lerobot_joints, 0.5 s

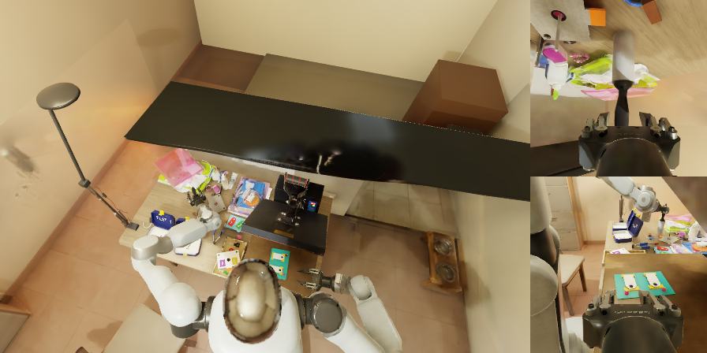R joints -134 42 63 125 25 7 -57, 192 -198 174, 30 81 -49, 94 -35 1, 41. L joints 7 -45 67 -81 90 23 68, 692 377 152, 82 48 -32, -50 86 1, 53. Camera -101 -20 1455, 56 -2 -83, -2 -100 1
{"right_j1.pos": -134.3, "right_j2.pos": 41.8, "right_j3.pos": 63.5, "right_j4.pos": 125.0, "right_j5.pos": 25.4, "right_j6.pos": 6.9, "right_j7.pos": -57.0, "right_grip.pos": 40, "left_j1.pos": 7.0, "left_j2.pos": -45.1, "left_j3.pos": 66.8, "left_j4.pos": -81.3, "left_j5.pos": 89.7, "left_j6.pos": 22.5, "left_j7.pos": 67.8, "left_grip.pos": 53}

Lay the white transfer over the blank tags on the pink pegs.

{"right_j1.pos": -134.3, "right_j2.pos": 41.8, "right_j3.pos": 63.5, "right_j4.pos": 125.0, "right_j5.pos": 25.4, "right_j6.pos": 6.9, "right_j7.pos": -57.0, "right_grip.pos": 41, "left_j1.pos": 6.9, "left_j2.pos": -43.6, "left_j3.pos": 67.3, "left_j4.pos": -87.1, "left_j5.pos": 91.5, "left_j6.pos": 23.0, "left_j7.pos": 72.7, "left_grip.pos": 54}
